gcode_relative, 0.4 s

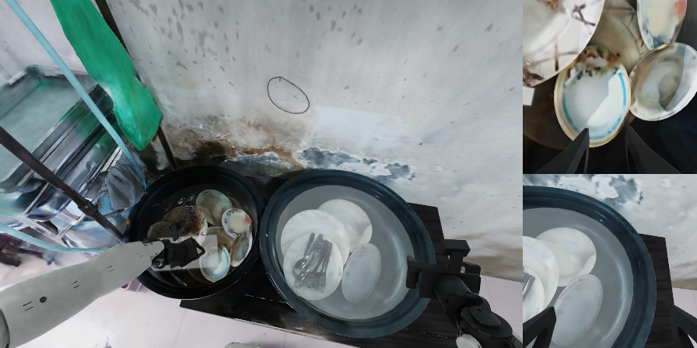R 391 -305 1099, 78 -10 -62, 1 -99 17, 89. L 410 324 831, 33 -40 -85, 32 -80 50, 29. Base. Head 8 55. Camera 151 67 1722, 57 8 -82, 14 -99 0

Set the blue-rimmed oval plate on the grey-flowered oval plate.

T2 G91 G1 X-11.4 Y17.1 Z-38.5 A-0.2 B0.9 C2.7 S30.2
